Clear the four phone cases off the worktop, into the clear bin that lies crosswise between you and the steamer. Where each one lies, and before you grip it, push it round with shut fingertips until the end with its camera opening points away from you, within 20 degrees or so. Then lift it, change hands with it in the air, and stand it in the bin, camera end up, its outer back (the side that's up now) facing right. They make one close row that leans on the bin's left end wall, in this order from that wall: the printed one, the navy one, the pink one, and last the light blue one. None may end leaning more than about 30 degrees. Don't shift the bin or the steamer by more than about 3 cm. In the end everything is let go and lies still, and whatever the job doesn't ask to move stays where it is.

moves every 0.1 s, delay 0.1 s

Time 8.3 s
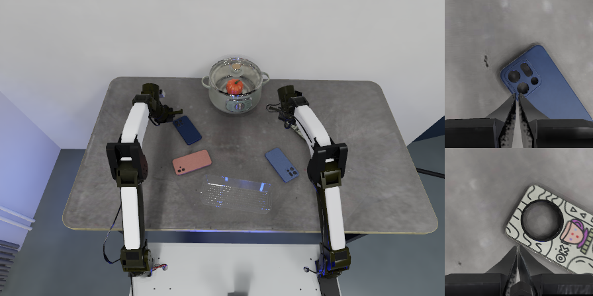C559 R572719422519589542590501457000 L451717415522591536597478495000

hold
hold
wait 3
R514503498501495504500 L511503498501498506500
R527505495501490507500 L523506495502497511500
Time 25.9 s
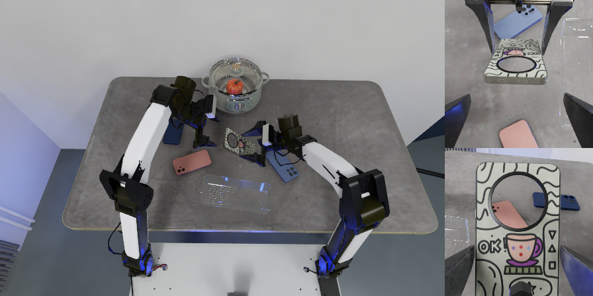C559 R514690364412546514511490599080 L495672361561579507495513401087

R497493497502498502490 L504496497500502497500
R498494498 L503495498500502497500
R498494498 L503494498501502497500
R498493498 L503495497
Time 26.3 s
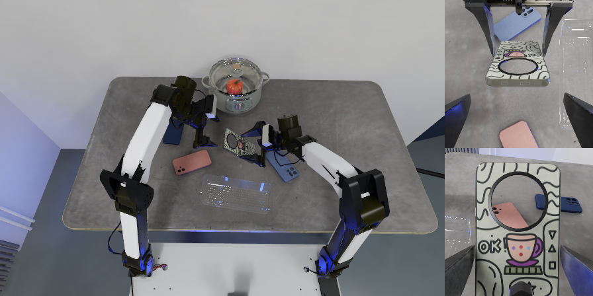C559 R514690364412545514510490599080 L496672361561579507494513401087

R498494498 L502497498
R499497499 L501497499
L500497499
hold
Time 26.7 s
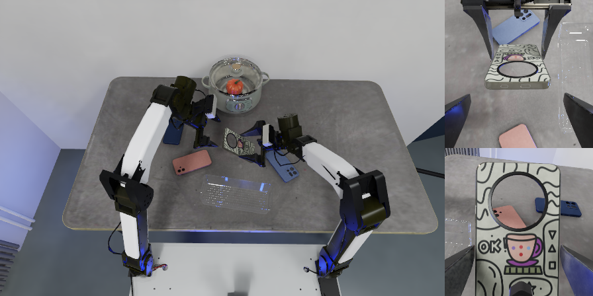C559 R514688363411544514510489599080 L496671360563578506494513401087

hold
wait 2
L505505500
L510511501499500500500
L512514501
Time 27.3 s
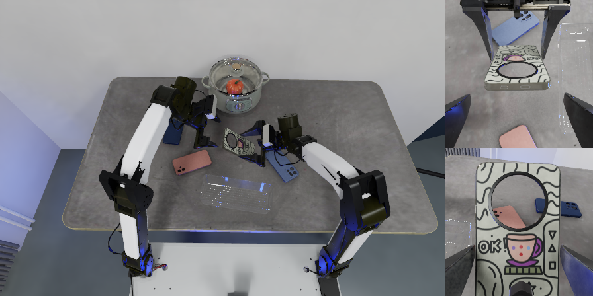C559 R514688363411544514509489599080 L498672360563577506493513401087

L511513502
L509512502
L505507502
L503506502
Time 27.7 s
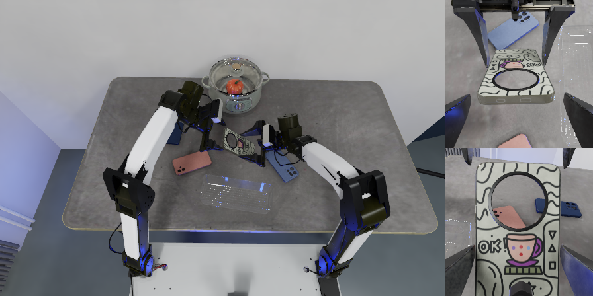C559 R514688363411544514509489599080 L501676360563577505492513401087

L503506502
L505507502
L505507502
L505507502
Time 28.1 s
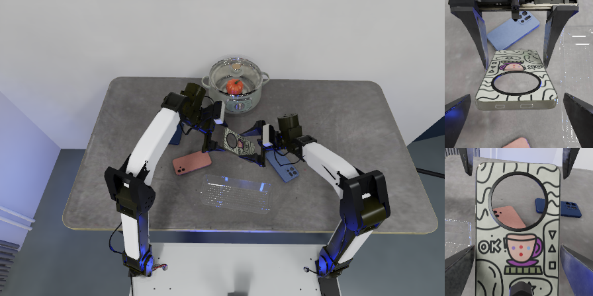C559 R514688363411544514509489599080 L503678360564577505492513401087

L503507502
L502505501
L500503501
L500502501
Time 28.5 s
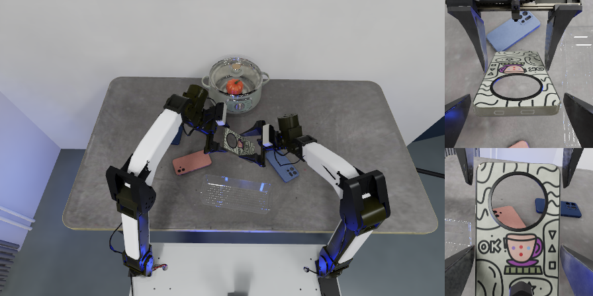C559 R514688363411544514510489599080 L504679360563577505493513401087

L499502501
L499502501
hold
hold
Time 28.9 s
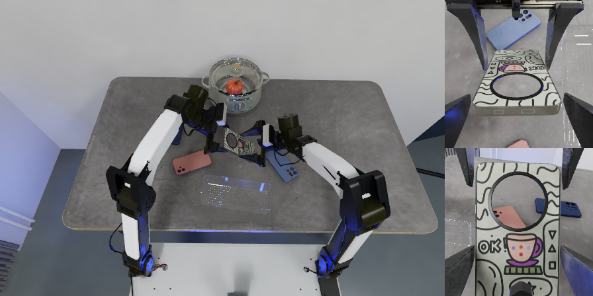C559 R514688363411544514510489599080 L504680361563578506493513401087

hold
L500500500500500500460
L500500500500500500460
L500500500500500500460
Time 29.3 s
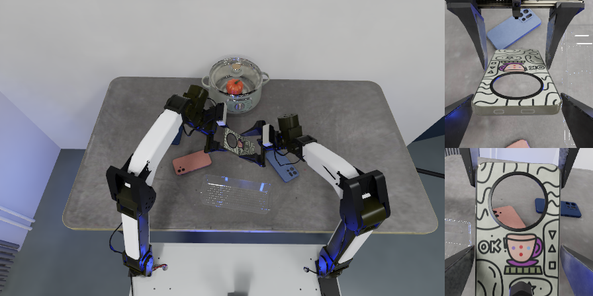C559 R514688363411544514510489599080 L504680361563578506493513401080

L500500500500500500460
L500500500500500500460
hold
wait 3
R500500500500499500514
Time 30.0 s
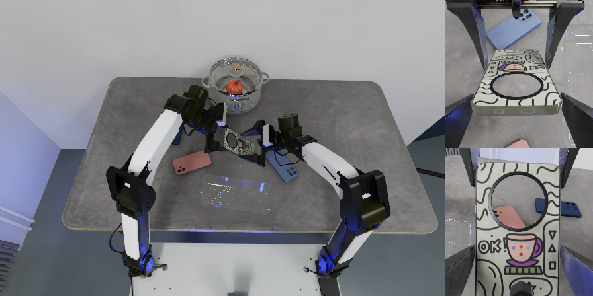C559 R514688363411544514510489599080 L504680361563578506493513401080

R499500500500499500509
R499500500499500500508
R500503500
R500503500
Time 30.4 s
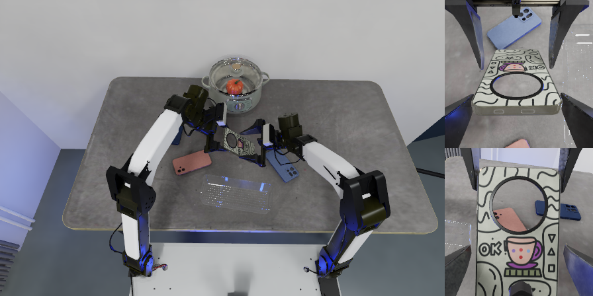C559 R514687363411543513509488599088 L504680361562578506493513401080

R500502500
R500502500
R515496499
R528490497
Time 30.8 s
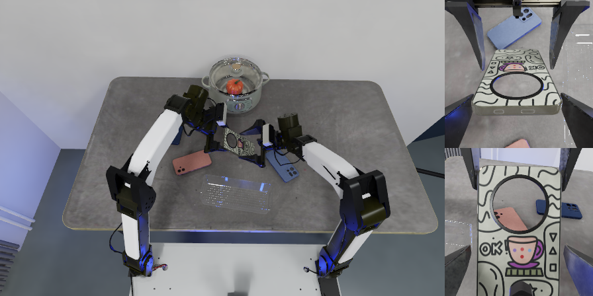C559 R514688363411544513509490599088 L504680361562578506493513401080

R530487496
R524495493496505497500
R521505492492511494500
R519510495489516491500 L498499496499500501490
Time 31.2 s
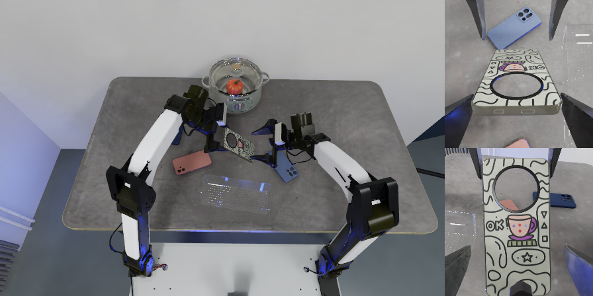C559 R525686361414548517516494599088 L504680361562578506493513401080

R517513497489518490500 L495499492
R515513497488518490500 L492499489499501502490
R514513497488517491500 L491498490499501503490
R514513498489517491500 L491499490500501503490
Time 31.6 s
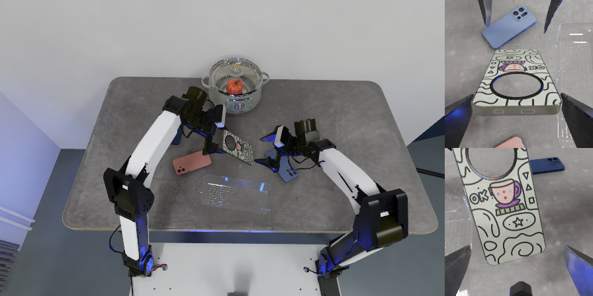C559 R530691361426562526537505593088 L502679357561579504492511401080

R514513497489518491500 L490500490500501503490
R514512497489518491500 L489500489500501503490
R514511498489518491500 L488500488499501504490
R514512497489518490500 L488499487499501504490
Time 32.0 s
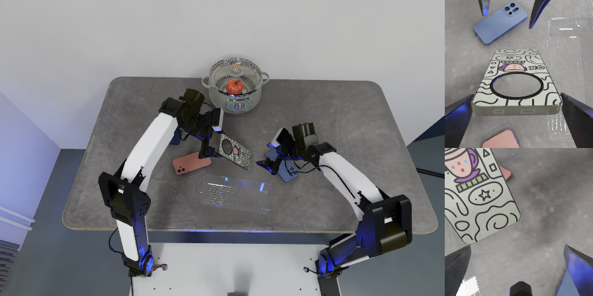C559 R534697360440574531557512581088 L499679353559581502491509401080

R514511497489518490500 L488499486499501504490
R514510497489517491500 L488500486500501504490
R515511497489518491500 L488500486500501504490
R515512497489518491500 L487499487500501504490
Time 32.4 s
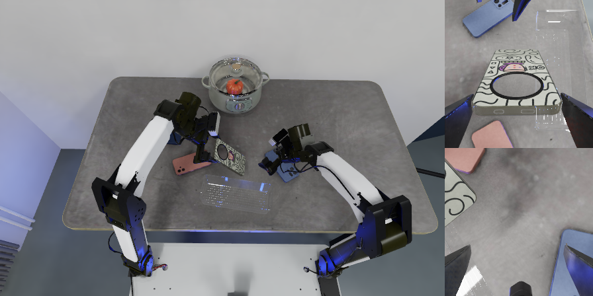C559 R539702360457585530574515565088 L495678347556583501490508401080

R514512497489518490500 L487499486499501504490
R514512497489518490500 L488500486499501504490
R515512496489518490500 L488500486499501504490
R516512496489518490500 L487500486499501504490
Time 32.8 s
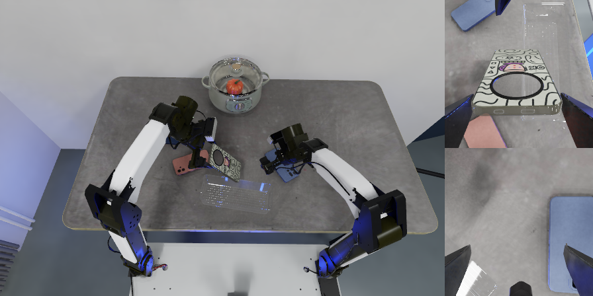C559 R544707359474593524588513545088 L491678342553585498488506401080

R516512495489518490500 L487499486499501504490
R515512495489518490500 L488499487499501504490
R516512495489518490500 L489500488499501504490
R511507497493511494500 L492500492
